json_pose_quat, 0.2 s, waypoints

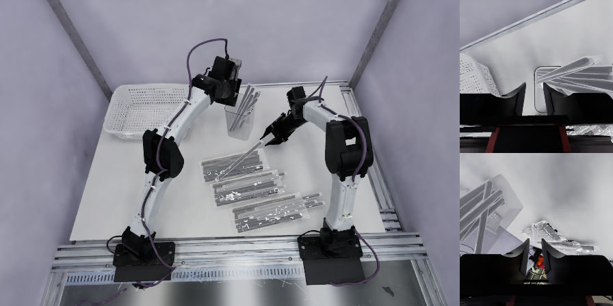R 394 -132 81, 16 51 -84, -64 -59 -48, 25. L 528 5 169, 65 -25 -72, -37 -93 -1, 40. Camera -186 -9 937, 52 2 -85, -3 -100 -4
{"right": {"position": [0.394, -0.132, 0.081], "rotation": [0.279, -0.892, 0.354, 0.022], "gripper": 0.025}, "left": {"position": [0.528, 0.005, 0.169], "rotation": [0.067, 0.910, -0.176, 0.369], "gripper": 0.040}}

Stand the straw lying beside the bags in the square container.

{"right": {"position": [0.402, -0.123, 0.068], "rotation": [0.278, -0.894, 0.351, 0.020], "gripper": 0.026}, "left": {"rotation": [0.070, 0.909, -0.175, 0.371]}}
